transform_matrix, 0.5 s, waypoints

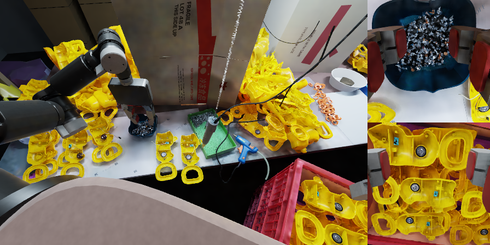R 338 -423 229, 0 0 -100, 0 -100 0, 106. L 440 394 54, 7 1 -100, 24 -97 1, 63. Base. Head 22 54. Camera 72 29 691, 55 22 -81, 37 -93 -1
right matrix: 1.000 0.000 0.003 0.338 0.000 -1.000 0.004 -0.423 0.003 -0.004 -1.000 0.229; gripper: 0.106
left matrix: 0.968 0.244 0.065 0.440 0.244 -0.970 0.011 0.394 0.066 0.005 -0.998 0.054; gripper: 0.063
base: 0.000 0.000 0.000
head: 0.383 0.942

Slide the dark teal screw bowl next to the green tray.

right matrix: 1.000 -0.002 0.003 0.338 -0.002 -1.000 0.005 -0.423 0.003 -0.005 -1.000 0.229
left matrix: 0.970 0.235 0.058 0.453 0.236 -0.972 0.003 0.394 0.057 0.011 -0.998 0.033; gripper: 0.064
head: 0.380 0.939
